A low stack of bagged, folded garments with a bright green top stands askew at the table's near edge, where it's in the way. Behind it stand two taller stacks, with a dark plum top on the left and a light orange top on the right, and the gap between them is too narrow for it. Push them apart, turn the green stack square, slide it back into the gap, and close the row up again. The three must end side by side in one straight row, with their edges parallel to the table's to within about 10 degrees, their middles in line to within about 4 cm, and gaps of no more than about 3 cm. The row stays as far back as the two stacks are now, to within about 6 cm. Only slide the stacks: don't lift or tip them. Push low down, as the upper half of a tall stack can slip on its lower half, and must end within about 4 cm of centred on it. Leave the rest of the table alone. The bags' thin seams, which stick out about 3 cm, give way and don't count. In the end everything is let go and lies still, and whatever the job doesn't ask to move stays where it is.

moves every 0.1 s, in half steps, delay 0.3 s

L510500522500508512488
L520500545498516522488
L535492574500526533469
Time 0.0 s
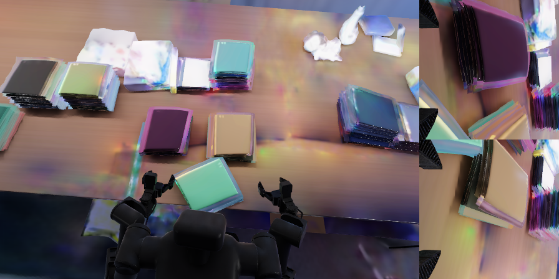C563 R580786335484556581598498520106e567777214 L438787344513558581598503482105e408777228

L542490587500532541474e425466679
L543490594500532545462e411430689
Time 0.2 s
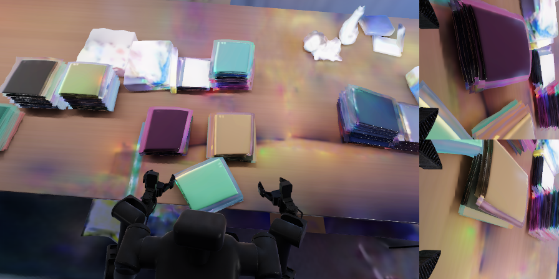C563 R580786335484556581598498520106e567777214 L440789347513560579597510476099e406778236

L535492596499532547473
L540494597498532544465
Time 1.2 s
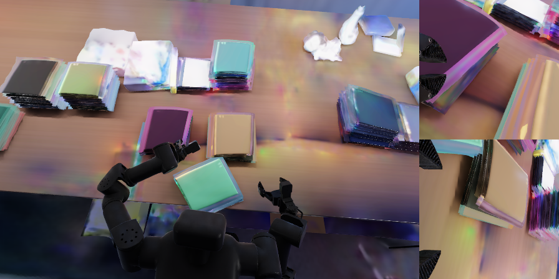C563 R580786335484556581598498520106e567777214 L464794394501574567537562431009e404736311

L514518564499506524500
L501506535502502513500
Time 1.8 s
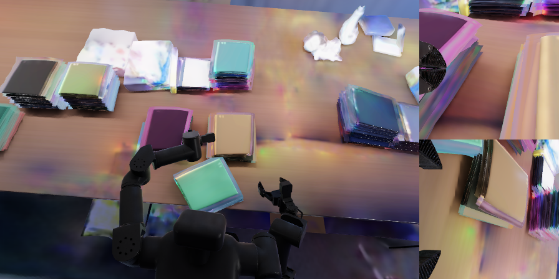C563 R580786335484556581598498520106e567777214 L471801412488575565514566427000e428724322

L502496502
hold
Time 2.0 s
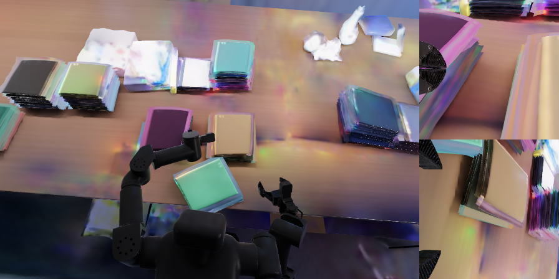C563 R580786335484556581598498520106e567777214 L471801413488575565514567427000e428724322

hold
hold
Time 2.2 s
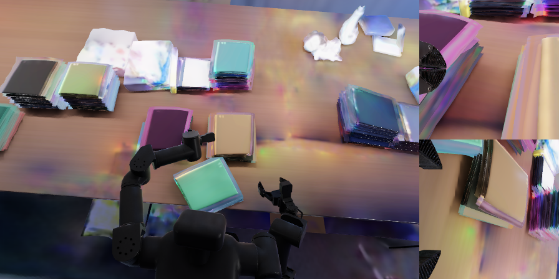C563 R580786335484556581598498520106e567777214 L471801413488574566514567427000e428723322

L500530502
L501560506
L498602500
L496620499
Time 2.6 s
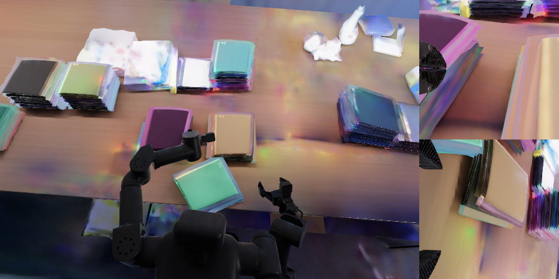C563 R580786335484556581598498520106e567777214 L471801414488573567514568428000e429725322

L488614500
L484602501
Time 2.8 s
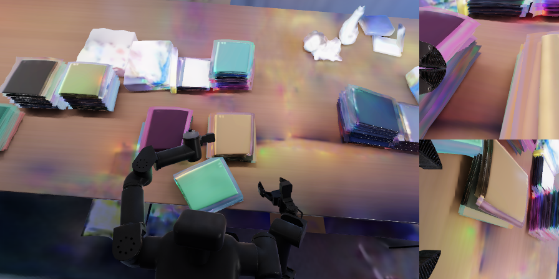C563 R580786335484556581598498520106e567777214 L471812416489573567514568428000e432730320

L466564508497498504500
L452536507495496505500
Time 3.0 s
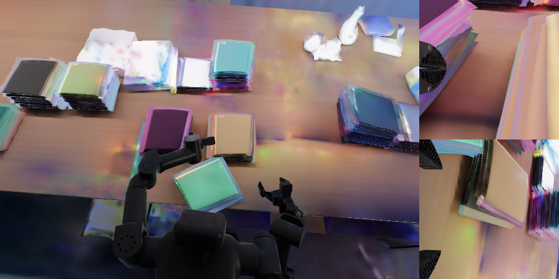C563 R580786335484556581598498520106e567777214 L471820416489574567513568428000e435734319

L433512512497496504500
L423508510498496502500
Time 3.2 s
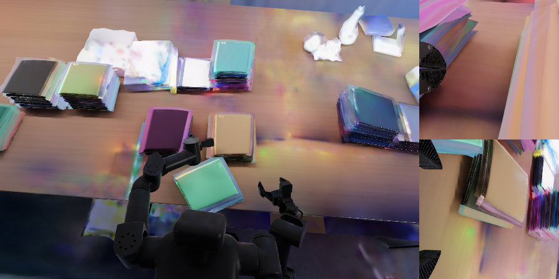C563 R580786335484556581598498520106e567777214 L469827417488574566513567427000e437737318

L405504508499494504500e446508496
L390502510499490504500e442508493
